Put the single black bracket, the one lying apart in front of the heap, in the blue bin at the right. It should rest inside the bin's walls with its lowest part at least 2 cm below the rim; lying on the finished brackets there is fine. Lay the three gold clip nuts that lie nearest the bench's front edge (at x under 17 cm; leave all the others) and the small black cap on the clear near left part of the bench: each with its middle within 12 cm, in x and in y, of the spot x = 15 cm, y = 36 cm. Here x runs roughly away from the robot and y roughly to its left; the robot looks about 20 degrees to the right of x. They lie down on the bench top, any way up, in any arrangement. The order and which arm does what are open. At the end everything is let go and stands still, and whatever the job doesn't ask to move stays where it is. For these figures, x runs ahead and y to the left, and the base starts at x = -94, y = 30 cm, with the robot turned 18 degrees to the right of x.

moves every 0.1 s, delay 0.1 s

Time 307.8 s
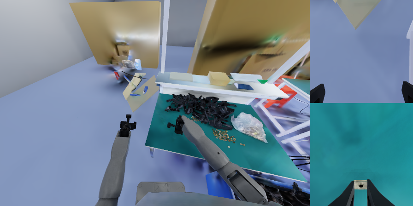C547 R552698337500600500530500595014e601646241 L440686360489562578599516501089e451655209 E500547

R491507502
R496503503
R499503503e488504497
R500505503e486505495
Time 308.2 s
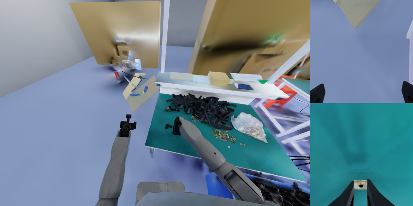C547 R549701337500600500529500596014e598647241 L440686360489562578599516501089e451655209 E500547

R496507500
R496509498
R499507500
R500503501500500500516
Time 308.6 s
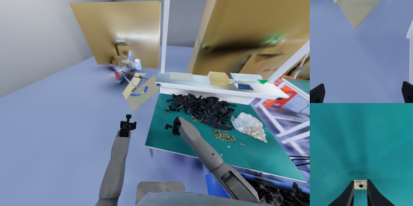C547 R549703338500600500529500596014e594648239 L440686360489562578599516501089e451655209 E500547

R499500501500500500516e494502498
R499499501500499500510e494502498
hold
hold
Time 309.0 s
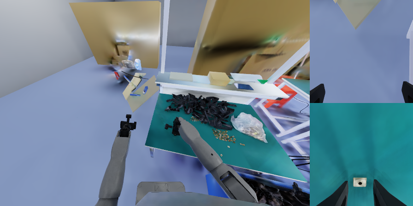C547 R549703338500600500528500596029e593648239 L440686360489562578599516501089e451655209 E500547

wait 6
R504490498500503500500
R508479496500505500500
R518479493501505500500
R531485490502505499500
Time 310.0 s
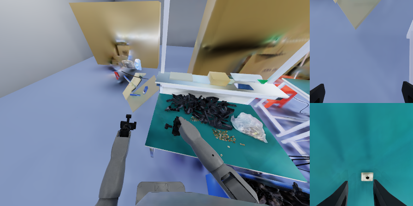C547 R548699336499600499531501595029e594648238 L440686360489562578599516501089e451655209 E500547

R538495485501505499500e516502476
R536501480499504499500e512503473
R532503479499504499500
R527501480499503500500
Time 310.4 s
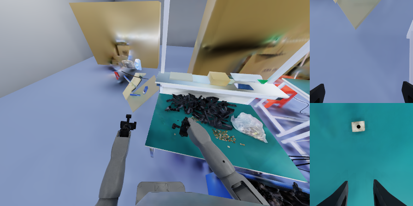C547 R564696331500600501539499592029e601648230 L440686360489562578599516501089e451655209 E500547

R531500482500503500500
R537500484501504499500
R536501483500504499500e510499475
R532501482500504499500e507500475
